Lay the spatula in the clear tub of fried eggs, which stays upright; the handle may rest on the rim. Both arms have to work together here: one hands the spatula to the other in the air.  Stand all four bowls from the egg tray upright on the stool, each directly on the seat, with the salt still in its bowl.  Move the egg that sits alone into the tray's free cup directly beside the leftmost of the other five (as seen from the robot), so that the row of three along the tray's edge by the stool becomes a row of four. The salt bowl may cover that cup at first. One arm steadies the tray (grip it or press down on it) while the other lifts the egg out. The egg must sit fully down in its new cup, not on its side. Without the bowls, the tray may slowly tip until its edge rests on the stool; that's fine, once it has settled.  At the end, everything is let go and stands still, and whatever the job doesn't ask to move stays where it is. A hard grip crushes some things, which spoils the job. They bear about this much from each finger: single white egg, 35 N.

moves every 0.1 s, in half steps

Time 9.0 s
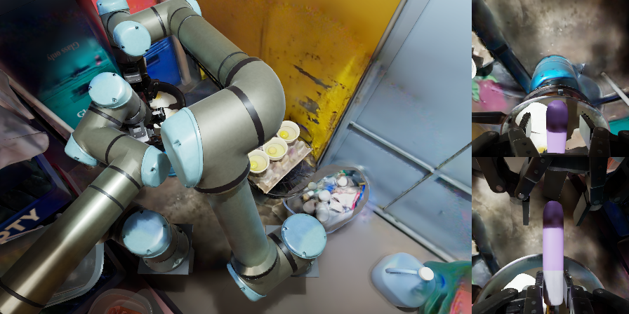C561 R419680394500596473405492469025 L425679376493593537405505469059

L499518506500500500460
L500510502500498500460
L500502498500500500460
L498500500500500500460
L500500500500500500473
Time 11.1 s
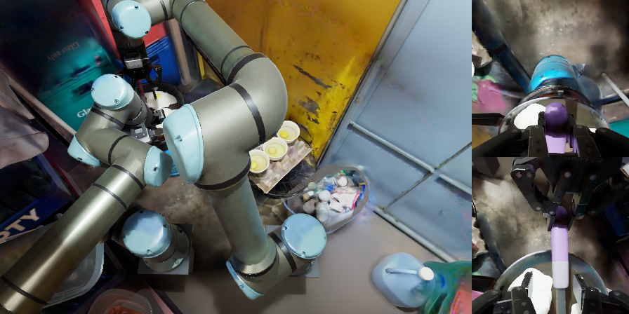C561 R424669398500596473405491469050 L425681377493593537405505468025

R616454553
R644488546 L507488497498492498490
R646502538 L515474495497484495490
R645532518505506495489 L530448489491466492490
R643546507512510490489 L538434482488454490490
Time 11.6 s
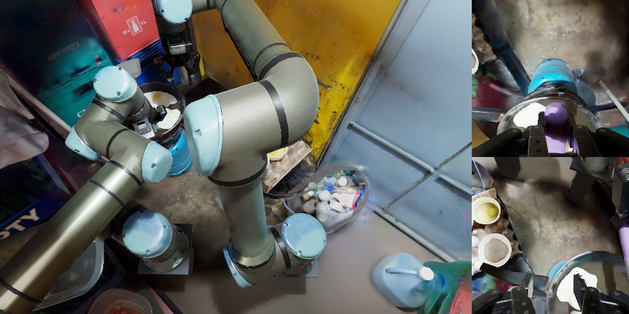C561 R454668407501597474405493471045 L428676375491594532411506456025

R634568487516512489480 L543420475484440487490
R629574484516510489490 L542418471482434487490
R625584482514510488487 L539416466480430484490
R626584488514512488500 L533420461481430482490
R627584494516512489500 L524426456482432478490
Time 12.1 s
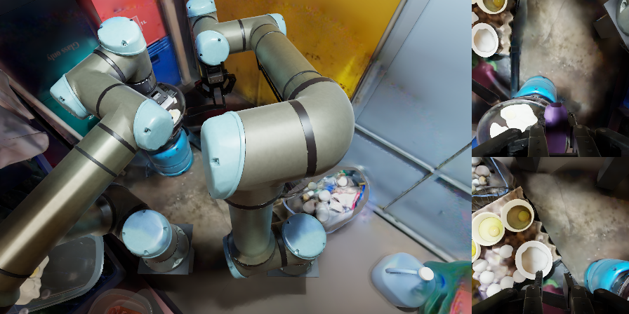C561 R483686403508599485402505479026 L436658367490599513446506416025

R628584498516512489500 L517430452484432477490
R627584504516510489500 L506436446484432475490
R627584508514510488500 L500442443486430477490
R625584514514510488500 L489454439486430475490
R627584519514512488500 L481462438486430475490
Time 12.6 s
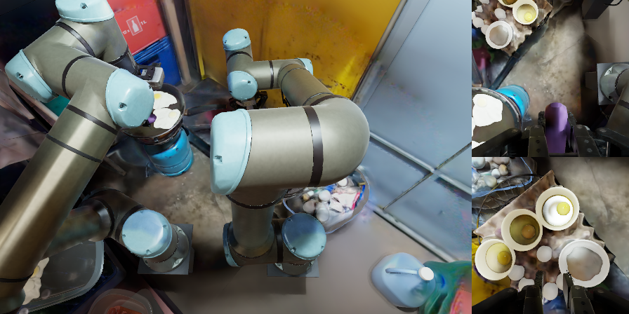C561 R511705405516599497402516488026 L436645355506600500498500400025

R624588524516512489500 L467476435486432475490
R623590528516512489500 L461484434484432475490
R599590524512508492500 L436506424492438490490
R580590518507506493500 L418522414497444504490
R543572510 L400542411501456518490
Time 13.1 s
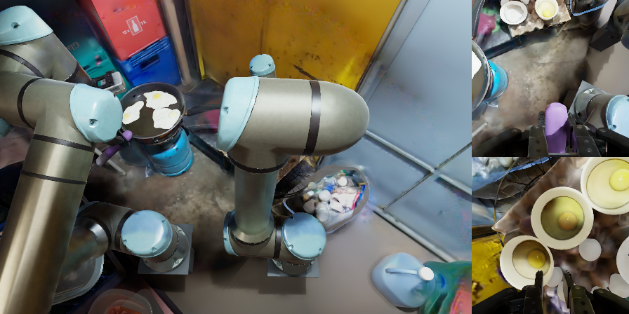C561 R534724410523597505403523497026 L423645338515599499544492411025

R526556505 L397552417501462518490
R506526501 L396566423501466518490
R504514499 L397572427503466517490
L400582433503464519490
L403588438500462520490
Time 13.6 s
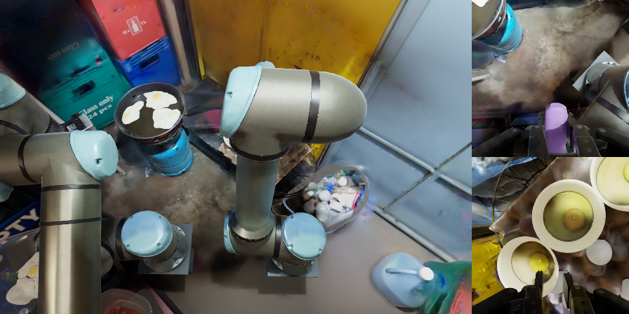C561 R536729411524597505403524498026 L400661321500600502568502427025

L412602448494484521490
L419608455488506520490
L440604473484522520490
L452594483485518518490
L474568495490514512490
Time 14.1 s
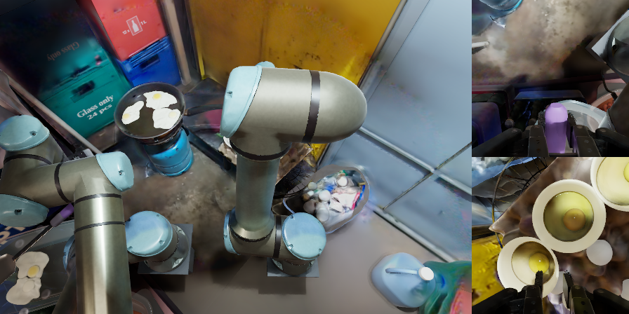C561 R536729411524597505403524498026 L384683314485599494565505424025

L482548497493510507490
L494520501497506504490
L498508502
hold
hold
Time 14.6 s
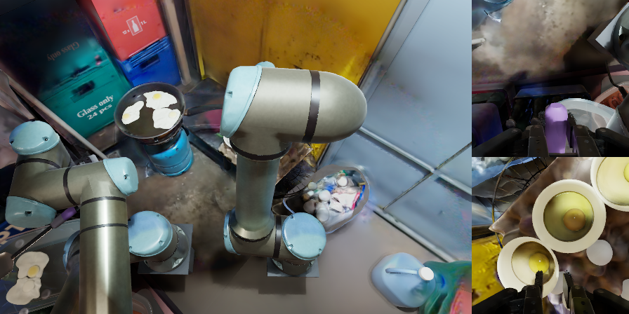C561 R536730411524597505403524498026 L383688314482598492562505421025

hold
hold
R500512500 L500518498507498497490
R500526500 L501534494513498494490
R502544500498500498500 L503560492524496492490
R504550501 L506570491528496491490
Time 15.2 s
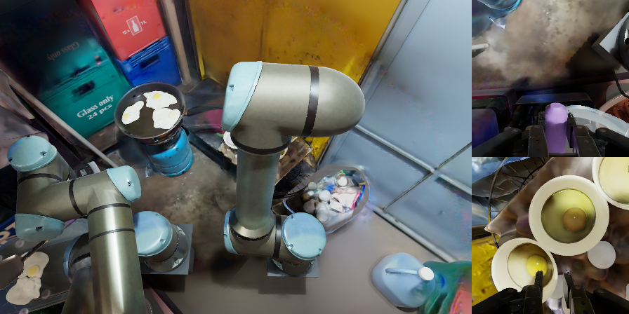C561 R536735411524597505403524498026 L383695313485599501563510423025

R504548501 L503566494522496492490
R504540499 L501548496513498494490
R506532501 L500534500
R506528501 L502530498
R504516501500500500474 L502518500500500500523
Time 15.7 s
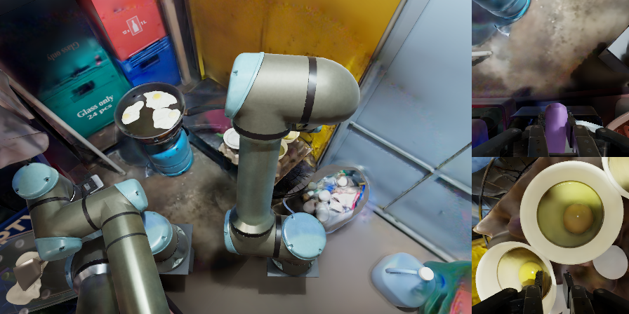C561 R538743411525597504403525497026 L384705312489599509565514425025

R502506500500500500474 L500506500500500500523
R500500500500500500475 L500498500500500500523
R500498500500500500491 L500498500500500500515
R500498500500500500495
R500498500500500500495
